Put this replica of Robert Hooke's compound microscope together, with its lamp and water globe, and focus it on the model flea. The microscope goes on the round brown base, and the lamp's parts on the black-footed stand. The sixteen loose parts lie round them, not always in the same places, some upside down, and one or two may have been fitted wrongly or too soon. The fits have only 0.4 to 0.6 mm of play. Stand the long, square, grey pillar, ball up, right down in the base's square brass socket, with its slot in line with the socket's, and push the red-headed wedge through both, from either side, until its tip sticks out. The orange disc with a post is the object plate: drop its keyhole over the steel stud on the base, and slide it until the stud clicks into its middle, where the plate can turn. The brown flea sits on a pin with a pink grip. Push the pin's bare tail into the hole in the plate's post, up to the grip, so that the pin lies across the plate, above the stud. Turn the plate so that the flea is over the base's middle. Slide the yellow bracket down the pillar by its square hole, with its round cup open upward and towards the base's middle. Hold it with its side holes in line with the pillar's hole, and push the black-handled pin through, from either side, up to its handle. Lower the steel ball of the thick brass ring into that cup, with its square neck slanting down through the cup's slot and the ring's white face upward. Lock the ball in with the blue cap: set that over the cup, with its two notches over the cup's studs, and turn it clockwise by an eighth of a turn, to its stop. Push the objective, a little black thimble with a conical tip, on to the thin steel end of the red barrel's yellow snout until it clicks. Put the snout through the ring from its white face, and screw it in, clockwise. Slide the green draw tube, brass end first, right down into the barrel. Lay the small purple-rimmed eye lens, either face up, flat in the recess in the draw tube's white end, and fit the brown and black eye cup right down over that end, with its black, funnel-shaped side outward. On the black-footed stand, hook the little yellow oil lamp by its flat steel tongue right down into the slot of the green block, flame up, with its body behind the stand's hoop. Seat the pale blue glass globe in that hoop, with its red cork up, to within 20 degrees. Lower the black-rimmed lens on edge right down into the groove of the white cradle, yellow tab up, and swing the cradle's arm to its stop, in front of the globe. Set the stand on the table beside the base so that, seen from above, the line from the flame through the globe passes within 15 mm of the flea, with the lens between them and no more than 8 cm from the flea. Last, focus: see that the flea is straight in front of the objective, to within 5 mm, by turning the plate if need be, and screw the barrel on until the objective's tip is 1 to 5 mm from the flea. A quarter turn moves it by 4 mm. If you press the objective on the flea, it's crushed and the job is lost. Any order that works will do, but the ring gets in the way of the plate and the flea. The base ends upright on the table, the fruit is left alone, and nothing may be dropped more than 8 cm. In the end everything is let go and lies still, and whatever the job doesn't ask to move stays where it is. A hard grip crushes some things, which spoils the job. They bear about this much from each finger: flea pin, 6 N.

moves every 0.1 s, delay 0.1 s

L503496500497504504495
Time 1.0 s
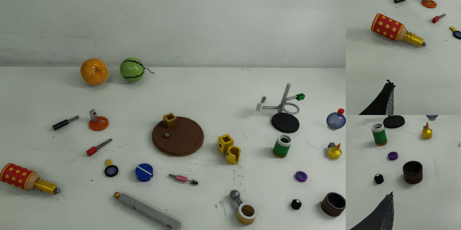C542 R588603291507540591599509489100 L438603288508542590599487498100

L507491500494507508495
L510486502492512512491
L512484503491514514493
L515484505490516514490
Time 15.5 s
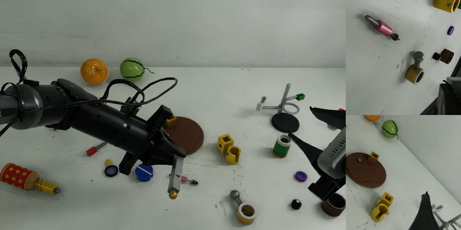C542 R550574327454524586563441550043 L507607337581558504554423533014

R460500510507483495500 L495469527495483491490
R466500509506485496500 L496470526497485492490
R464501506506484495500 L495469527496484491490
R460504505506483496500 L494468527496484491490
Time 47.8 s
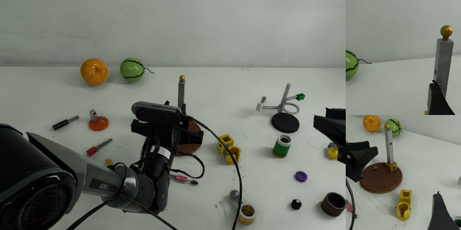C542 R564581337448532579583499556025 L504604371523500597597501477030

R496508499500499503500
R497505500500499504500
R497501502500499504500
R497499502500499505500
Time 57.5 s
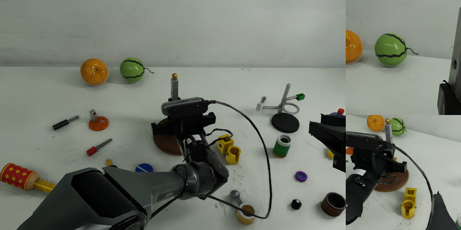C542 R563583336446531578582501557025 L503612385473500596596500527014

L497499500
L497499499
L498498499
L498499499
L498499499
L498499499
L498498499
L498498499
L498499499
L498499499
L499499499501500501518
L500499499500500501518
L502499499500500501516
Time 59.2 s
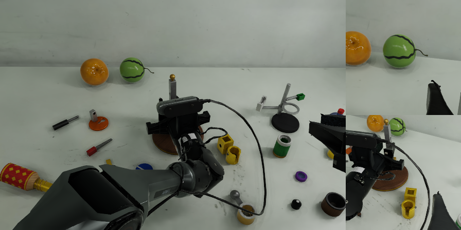C542 R563583336446531578582501557025 L499612385470500595595502530032

L525496475481513494500
L524497473478519493500
L526502474477525493500
L518511476478530494500
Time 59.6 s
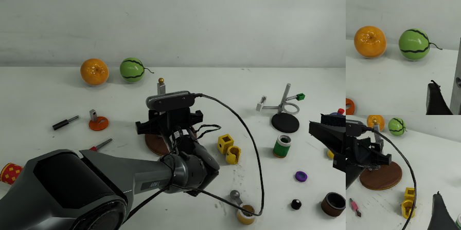C542 R563583336446531578582501557025 L494608379469512594595505531033

L509518478480532495500
L513520482483530495500
L512522481482530496500
L509523477481531497500
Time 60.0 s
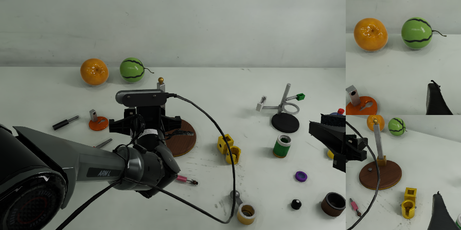C542 R563583336446531578582501557025 L484607374484522596599508515033

L513524476481529497500
L507526474480528498500
L502528472478528499500
L506528472479526499500
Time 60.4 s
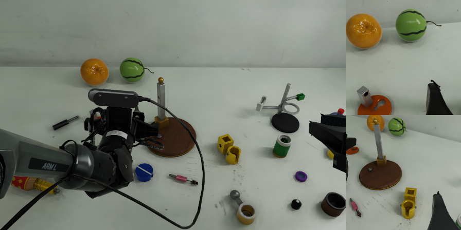C542 R563583336446531578582501557025 L477607371502529596599509495033

L500530470478525501500
L493531467477524503500
L488532465476524505500
L482533465476522507500
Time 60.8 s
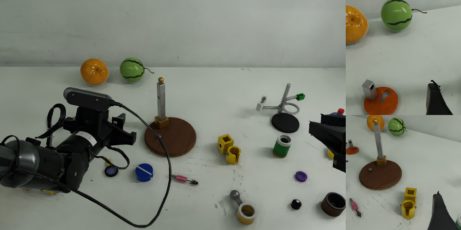C542 R563583336446531578582501557025 L470609367524535591596506473033

L478533466477520509500
L473533467478518511500
L468532470480516512500
L466529474482513513500
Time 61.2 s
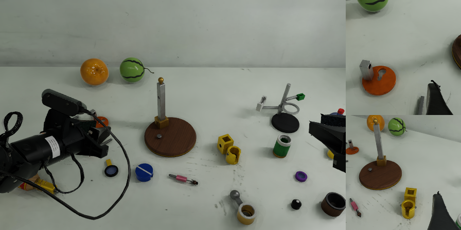C542 R563583336446531578582501557025 L463612360544545577587501450033

L468524480485510513500
L475518489490505513500
L477515494493502513500
L476514497494500513500
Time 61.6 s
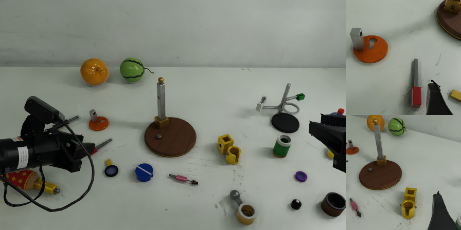C542 R563583336446531578582501557025 L457616353555554564577495437033

L475514499494499513500
L475514501495498513500
L476514502495498513500
L477515503496497514500
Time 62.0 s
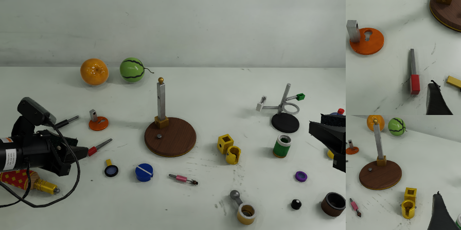C542 R563583336446531578582501557025 L455616350559556559573493432033

L477515503496497514500
L476516504496497514500
L478515506497496513500
L481515508498495513500
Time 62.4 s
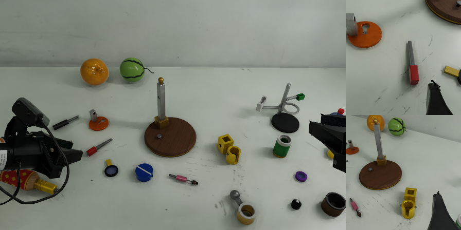C542 R563583336446531578582501557025 L452616348561557555570492429033

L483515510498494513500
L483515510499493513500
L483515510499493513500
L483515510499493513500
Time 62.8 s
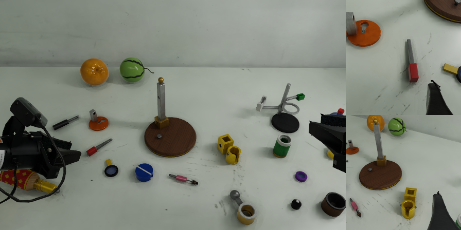C542 R563583336446531578582501557025 L452616348562558554570492429033

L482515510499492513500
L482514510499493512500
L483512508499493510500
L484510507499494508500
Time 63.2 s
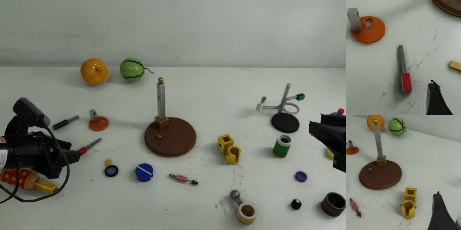C542 R563583336446531578582501557025 L451617349558561555571495430033

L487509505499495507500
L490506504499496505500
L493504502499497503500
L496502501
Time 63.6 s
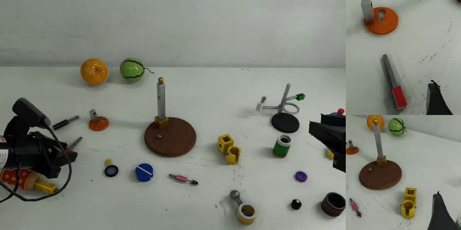C542 R563583336446531578582501557025 L448619350552564556574499433033

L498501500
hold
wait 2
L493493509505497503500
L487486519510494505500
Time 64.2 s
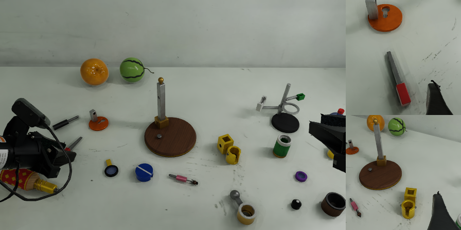C542 R563583336446531578582501557025 L447619351551565557575499434033

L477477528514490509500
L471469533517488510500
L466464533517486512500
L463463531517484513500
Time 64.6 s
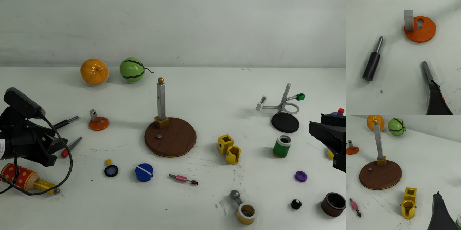C542 R563583336446531578582501557025 L440615358539561569580514442033

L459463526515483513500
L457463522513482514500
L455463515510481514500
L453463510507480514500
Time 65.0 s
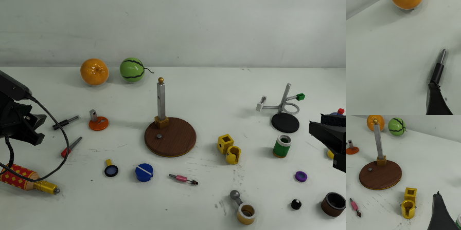C542 R563583336446531578582501557025 L427605367516554583586534461033

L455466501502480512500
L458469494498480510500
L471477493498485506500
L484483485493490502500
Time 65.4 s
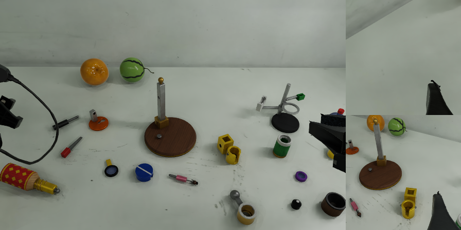C542 R563583336446531578582501557025 L412596367490554584586547480033

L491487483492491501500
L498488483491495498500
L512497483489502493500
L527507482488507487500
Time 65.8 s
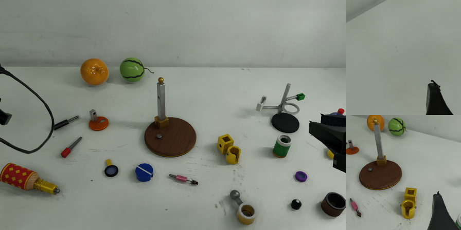C542 R563583336446531578582501557025 L409594362481562576587546485033

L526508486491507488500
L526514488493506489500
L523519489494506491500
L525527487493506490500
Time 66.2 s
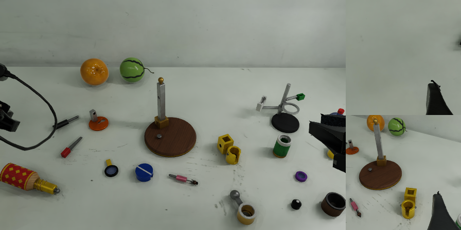C542 R563583336446531578582501557025 L418599357496572569591531474033

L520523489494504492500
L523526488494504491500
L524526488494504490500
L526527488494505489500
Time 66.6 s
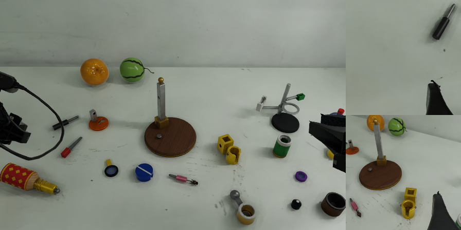C542 R563583336446531578582501557025 L424605355505576565593521469033

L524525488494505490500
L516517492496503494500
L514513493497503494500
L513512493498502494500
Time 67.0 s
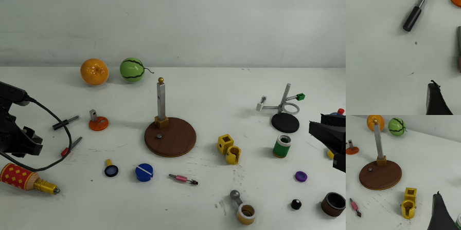C542 R563583336446531578582501557025 L430612352515578561593511464033

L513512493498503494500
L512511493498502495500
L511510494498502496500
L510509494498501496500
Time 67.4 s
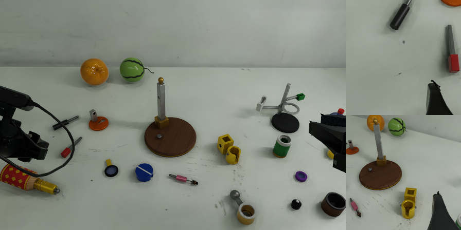C542 R563583336446531578582501557025 L433614351519577560593506462033

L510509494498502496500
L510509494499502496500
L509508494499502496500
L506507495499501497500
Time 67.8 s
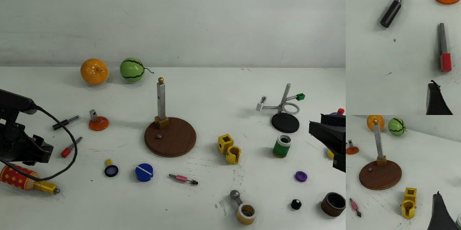C542 R563583336446531578582501557025 L435616350523577559592502462033

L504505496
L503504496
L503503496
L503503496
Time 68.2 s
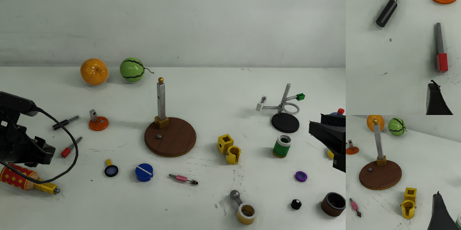C542 R563583336446531578582501557025 L436617350524577559592501462033

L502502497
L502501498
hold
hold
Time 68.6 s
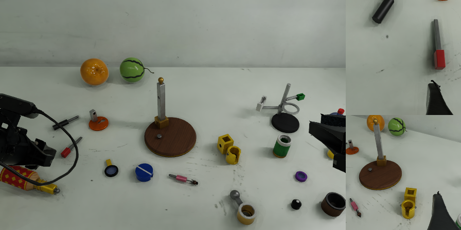C542 R563583336446531578582501557025 L436618349525577559592500461033

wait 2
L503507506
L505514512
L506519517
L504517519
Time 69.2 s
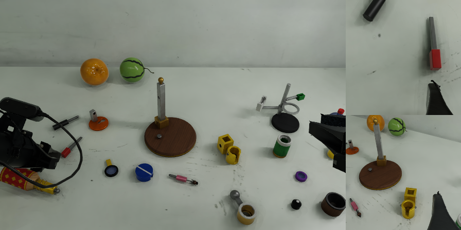C542 R563583336446531578582501557025 L439621350527578557592498460033

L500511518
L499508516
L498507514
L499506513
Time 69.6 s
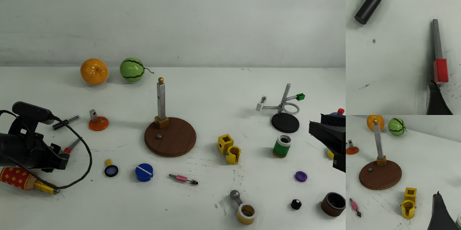C542 R563583336446531578582501557025 L441626354527578557592498460033

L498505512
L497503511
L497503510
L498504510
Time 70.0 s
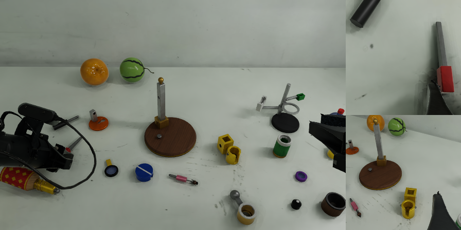C542 R563583336446531578582501557025 L442629356527578557592498460033

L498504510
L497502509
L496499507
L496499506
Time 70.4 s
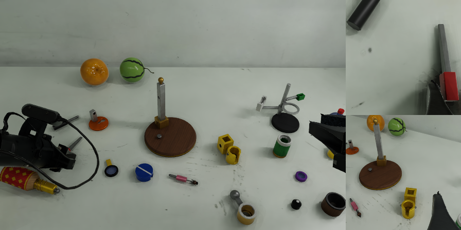C542 R563583336446531578582501557025 L442630357527577557592498460033

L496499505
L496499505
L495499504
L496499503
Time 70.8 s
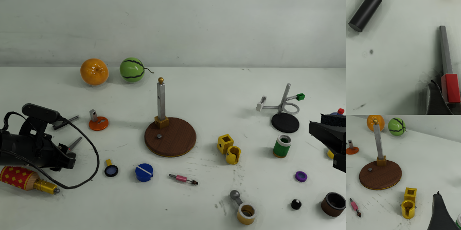C542 R563583336446531578582501557025 L442630358526577558592499460033

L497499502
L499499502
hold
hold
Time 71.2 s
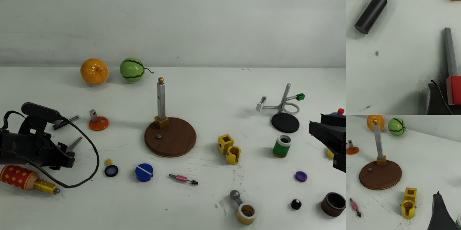C542 R563583336446531578582501557025 L441630358525577558592500461033

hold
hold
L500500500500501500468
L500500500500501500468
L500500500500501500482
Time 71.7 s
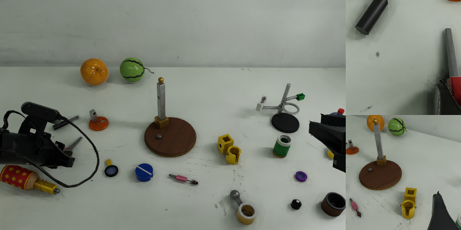C542 R563583336446531578582501557025 L441630359525577558592500461014

L500500499500501500492
L500500499500501500492
L501500499500501500492
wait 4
R490507509501500498500 L502492500
R480514518501499495500 L502485501500501499492
R482514518501500495500 L502484502
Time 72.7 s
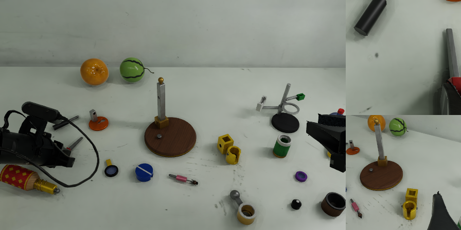C542 R561584338445531578582501557025 L441630358525578558592500460009

R482516519502501494500 L506481508502503498492
R478518521502501493500 L511480514503505498492
R474520523502500492500 L514479517504506498492
R473522524502500491500 L520483519503509498492
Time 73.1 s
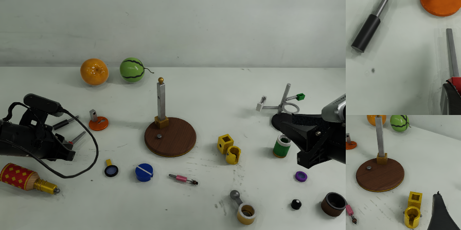C542 R553590344447533578581495558025 L443625361529577557590499456009

R473522525502500491500 L526488521503512497492
R473522524502501491500 L529492521502514497492
R472522524502501492500 L530494520502514497492
R471522524502500492500 L530494519502514497492
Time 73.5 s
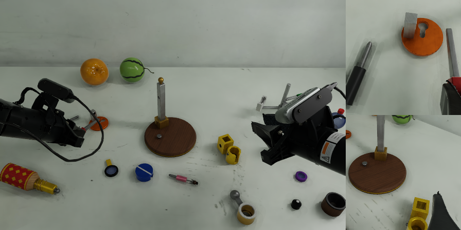C542 R543598353450537578580486558025 L452622369540574555581499442009

R472521524502500492500 L530494517502514498492
R472521524502500492500 L530495515501515498492
R471521524502500492500 L529496513501515499492
R471521523502500492500 L528497512500515499492
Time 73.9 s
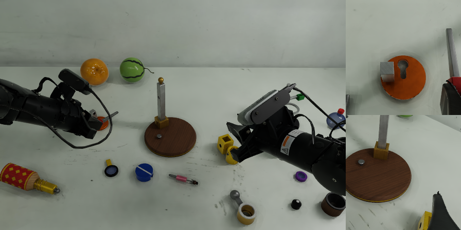C542 R533606361453539579578478558025 L461620374550572548570499429009

R471521523502500492500 L528499510500515499492
R471521523502499491500 L527499508500515500492
R471520523502499492500 L526500506500514500492
R471520521501499492500 L526501505500515501492
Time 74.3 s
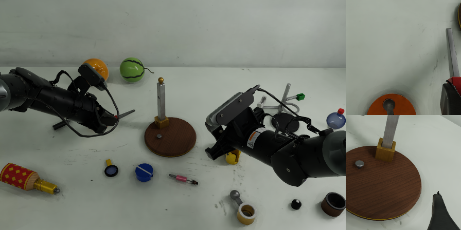C542 R525612368455541579576471558025 L468621377557572540558499419009

R474518518501500493500 L525502503499515501492
R478515515501500494500 L523503502499514502492
R485510510501500496500 L516502501499509501492
R492504504 L515502500499508502492
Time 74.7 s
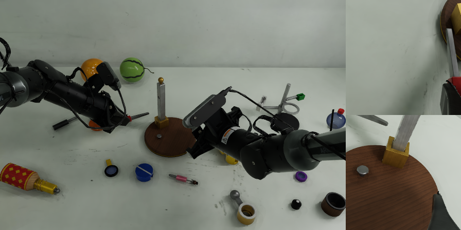C542 R516619374458543580573464558025 L476623378562573528542500409009

R497500501 L515503500499508502492
R498499500 L516503500499508502492
R498499500 L515502500499508501492
R498499499 L513501500499505501492
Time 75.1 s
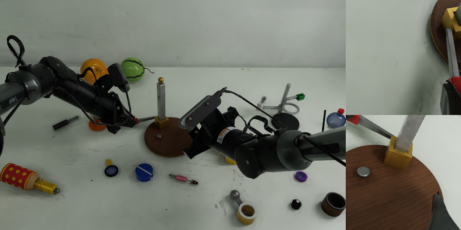C542 R516620375459543580573464558025 L479624379562575523535500406009

R499499499 L514501499499504500492
L515501498499504500492
L517501497499504500492
L516500496499504500492
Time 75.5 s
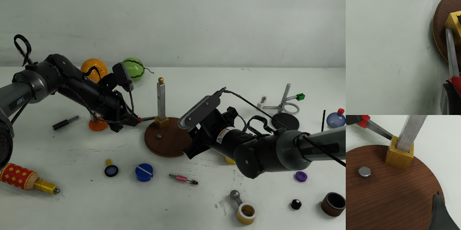C542 R515620375459544580573464558025 L480625380561576522532501405009

L514500494498503499492
L513499493498503499492
L512499493498503498492
L512499493498503498492
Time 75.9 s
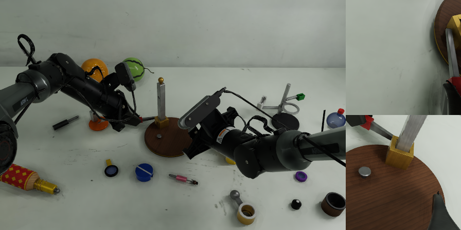C542 R515620375459544580573464558025 L481625381561577521532502405009

L512500493498503498492
L511499493498503499492
L511499493498502499492
L509500494
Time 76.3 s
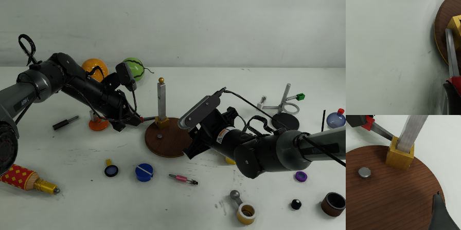C542 R515620375459544580573464558025 L482625380561577521531501405009

L506500496
L502500498
hold
L498500500
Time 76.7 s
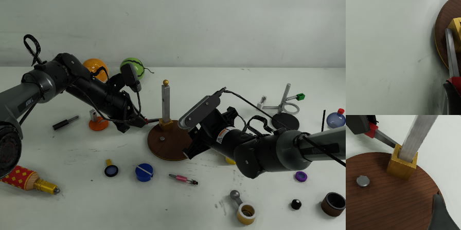C542 R515620375459544580573464558025 L485625379562576519529499404009

L498500500
L498500500
L498500500
L498500501
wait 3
L489487498501499500492
L479473495501498499492
L473462492501497499492
L471454491502496499492
L481473493503492498492
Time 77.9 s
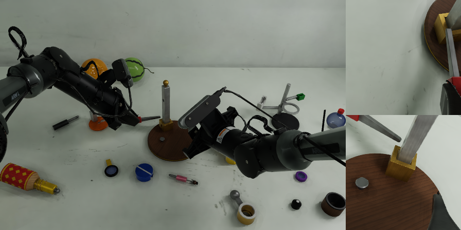C542 R515620375459544580573464558025 L481618375563576516529496404010

L489493496504487498492
L494512500505486499492
L494518507506486501492
L495515510506488502492
